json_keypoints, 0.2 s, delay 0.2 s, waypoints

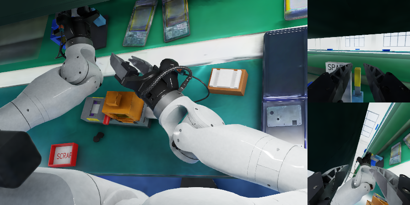R 367 122 199, 66 74 14, 38 -16 -91, 59. L 608 377 163, 93 33 12, 34 -94 0, 28. Camera 19 -339 817, 32 48 -82, 17 -88 -45
{"right": {"points": [288.7, 32.9, 182.1, 352.6, 128.3, 234.9, 382.4, 115.4, 162.5]}, "left": {"points": [496.0, 337.0, 148.4, 616.2, 354.5, 163.0, 600.2, 399.5, 163.0]}}

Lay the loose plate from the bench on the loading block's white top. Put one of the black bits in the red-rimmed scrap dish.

{"right": {"points": [290.0, 30.1, 183.9, 352.3, 126.8, 236.7, 383.6, 113.0, 164.4]}, "left": {"points": [492.9, 336.9, 153.0, 613.3, 353.8, 167.2, 597.0, 399.7, 167.1]}}
